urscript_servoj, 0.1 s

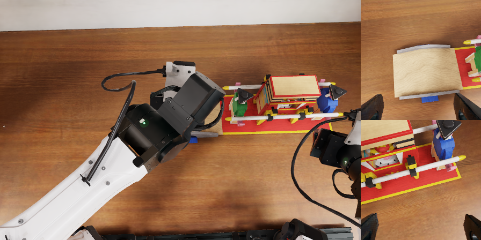R joints -27 46 46 -47 -9 -8, 235 -336 221, 66 -17 -73, -26 -96 -1, 78. L joints -48 86 85 -54 -26 -33, 315 23 271, 65 -8 -76, -10 -99 1, 64. Camera 66 30 793, 36 -1 -93, -3 -100 0
servoj([-0.4658, 0.8072, 0.8078, -0.8231, -0.1492, -0.1370]) # right
rq_move(43) # right
servoj([-0.8410, 1.5062, 1.4778, -0.9419, -0.4530, -0.5822]) # left
rq_move(80) # left

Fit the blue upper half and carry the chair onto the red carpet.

servoj([-0.4164, 0.7423, 0.7453, -0.8506, -0.0236, -0.0069]) # right
rq_move(41) # right
servoj([-0.6772, 1.2172, 1.1702, -0.8872, -0.2560, -0.3251]) # left
rq_move(76) # left
